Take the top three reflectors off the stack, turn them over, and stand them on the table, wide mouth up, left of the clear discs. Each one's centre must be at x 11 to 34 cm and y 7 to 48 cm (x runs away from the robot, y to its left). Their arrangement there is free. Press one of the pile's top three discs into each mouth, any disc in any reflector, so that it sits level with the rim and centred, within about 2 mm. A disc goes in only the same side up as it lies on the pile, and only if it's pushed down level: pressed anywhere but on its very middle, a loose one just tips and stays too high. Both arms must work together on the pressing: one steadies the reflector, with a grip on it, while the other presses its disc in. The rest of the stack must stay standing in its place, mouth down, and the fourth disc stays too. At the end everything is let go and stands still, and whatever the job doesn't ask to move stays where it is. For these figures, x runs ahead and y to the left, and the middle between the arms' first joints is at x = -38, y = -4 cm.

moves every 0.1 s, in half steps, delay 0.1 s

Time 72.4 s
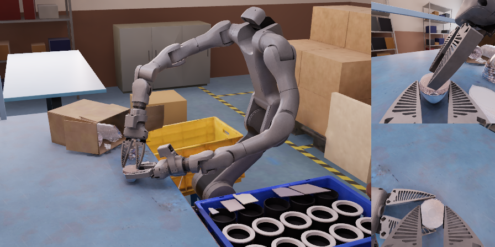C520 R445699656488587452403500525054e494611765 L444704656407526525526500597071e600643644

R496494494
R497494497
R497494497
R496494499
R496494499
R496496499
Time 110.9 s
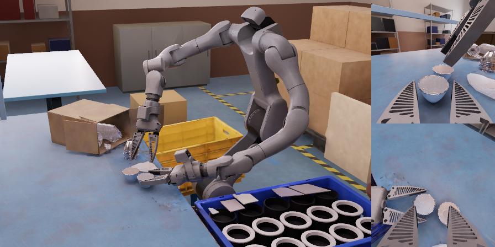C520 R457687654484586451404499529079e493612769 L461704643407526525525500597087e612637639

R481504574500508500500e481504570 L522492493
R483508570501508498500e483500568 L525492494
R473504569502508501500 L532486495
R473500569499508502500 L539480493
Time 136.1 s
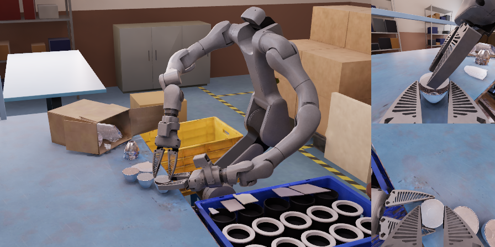C520 R480698633487587452403500525053e506614750 L479704633407526525526501597071e622632637

R501498498500500500519
R500500500500500500513
hold
hold
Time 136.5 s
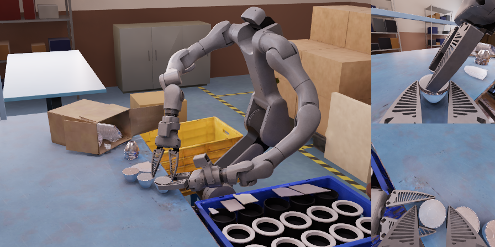C520 R480698632487587452403500525070e506614750 L479704633407526525526501597071e622632637

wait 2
R500492500
R500486500
R497488501
R497496503
hold
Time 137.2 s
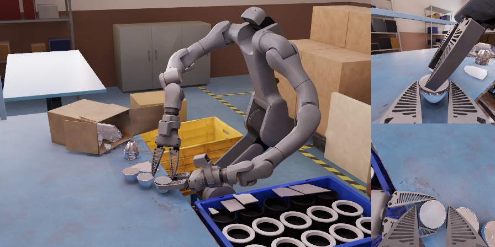C520 R480697632487586451403500525071e505614750 L479704633407526525526501597071e622632637

hold
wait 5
R499500497500500500460
R499500496500500500460
R501502496500500500460
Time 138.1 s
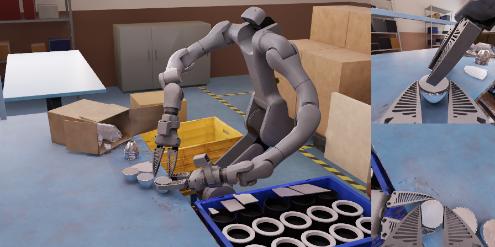C520 R480696632487587452403500525027e505614750 L479704633407526525526501597071e622632637

R503502497500500500473
R503506499500500500482
R501508498
R501512498
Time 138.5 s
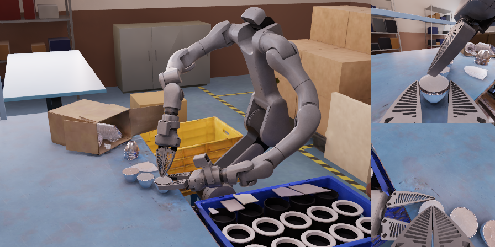C520 R479697632487587452403500526000e506614750 L479704633407526525526501597071e622632637

R503512497
R505512498
R507514498
R504514499
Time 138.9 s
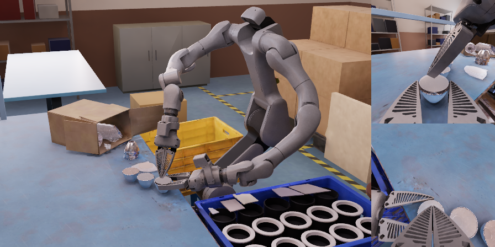C520 R479698632487587452403500526000e506614749 L479704633407526525526501597071e622632637

R504512499
R505512498
R505514498
R505514498
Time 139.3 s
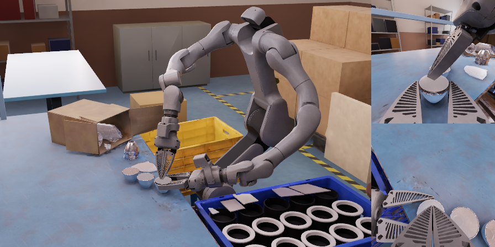C520 R479699632487587452403500526000e506614749 L479704633407526525526501597071e622632637

R504512499
R506512500
R504512499
R504514499
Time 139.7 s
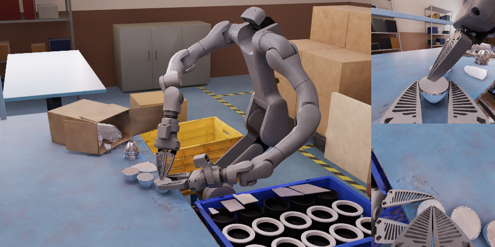C520 R479700632487587452403500526000e506615749 L479704633407526525526501597071e622632637

R504514499
R500500500
R500500500
R502500501
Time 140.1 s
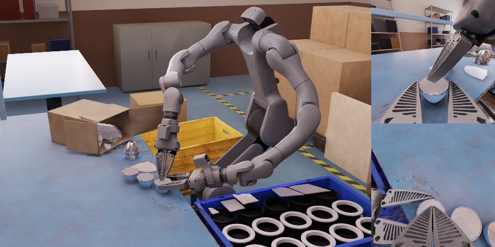C520 R479701632487587452403500526000e506615749 L479704633407526525526501597071e622632637

hold
R502488501
R500474500
R498480499
R497494501
hold
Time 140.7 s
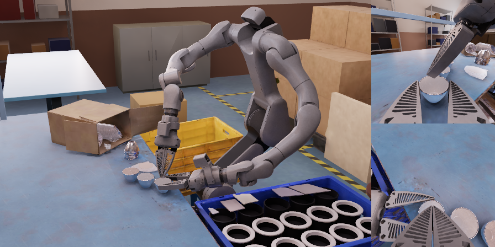C520 R479697632487587452403500525000e506614749 L479704633407526525526501597071e622632637

hold
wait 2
R501476503500500500540 L499500502499500502520
R502450507500500500540 L499500502499500502520
R506444525500500500540 L497496501499500502512
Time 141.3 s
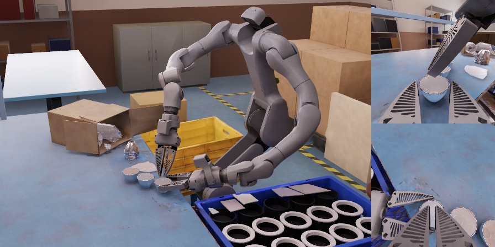C520 R480694632487587452403500526023e505613750 L480705633406526524525500597083e622632638

R507448545499500502526 L497496501
R506472541500500500516
R510486542503500499506 L517490495
R514482550e473502545 L536488490
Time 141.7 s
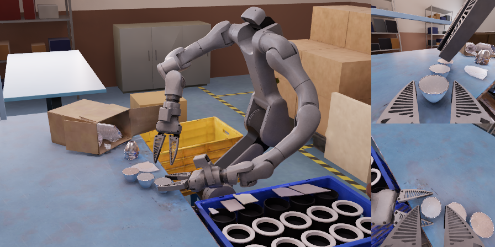C520 R481684639487586451403500526058e500613756 L480704633406525524525501597089e623632638

R511492534e473494539 L549476488
R491498512 L548470492
R494498500 L542474496
L529488498
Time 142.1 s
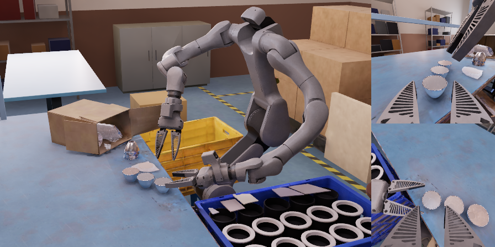C520 R483682644487587452403500526058e497613761 L488699630406525524525501597089e629627637

Re488486509 L520486499
Re486482510 L513476498
R493492495 L511480498
L511488498
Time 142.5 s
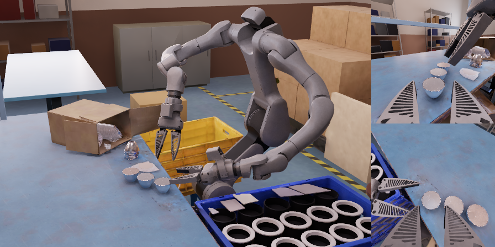C520 R482682644487587452403500526058e495611762 L491694630406524525526502597089e634624636

L510490497
L507492498
L507494498
Re489486507 L506494496
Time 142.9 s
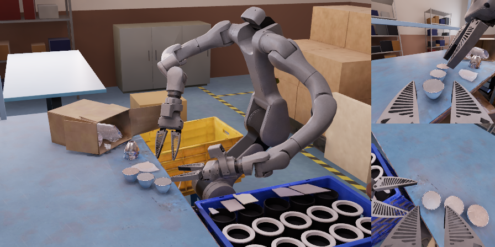C520 R483682644487587452403500526058e495611762 L493692630406525525526502597089e636621636

Re489486507 L506494496
R495494496 L505494498
L503498499
R502502501
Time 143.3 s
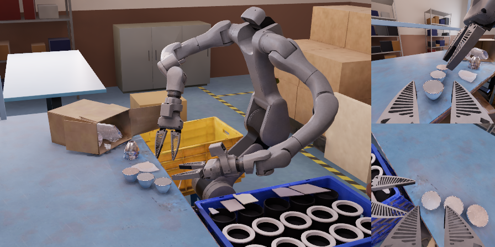C520 R482682644487587452403500526058e494609762 L494690630406525525526502597089e637620635

hold
hold
hold
hold
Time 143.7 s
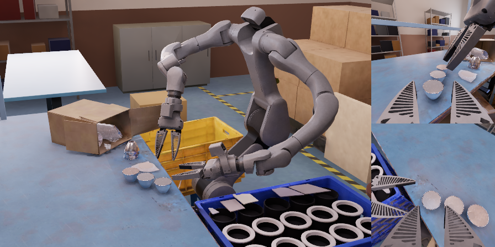C520 R482682644487587452403500526058e494609762 L494690630406525525526501597089e637620635

hold
hold
hold
hold
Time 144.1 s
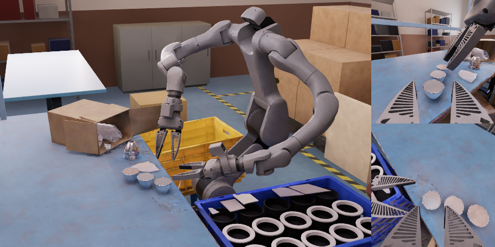C520 R483682644487587452403500526058e494609762 L494690630406525525526501597089e637620635

hold
hold
hold
hold
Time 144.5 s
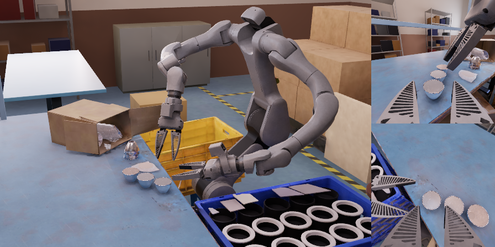C520 R483682644487587452403500526058e494609762 L494690630406525525526501597089e637620635

hold
hold
hold
hold
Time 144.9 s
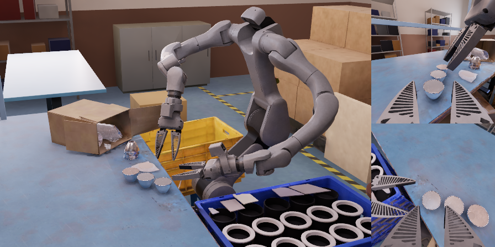C520 R483682644487587452403500526058e494609762 L494690630406525525526501597089e637620635

done
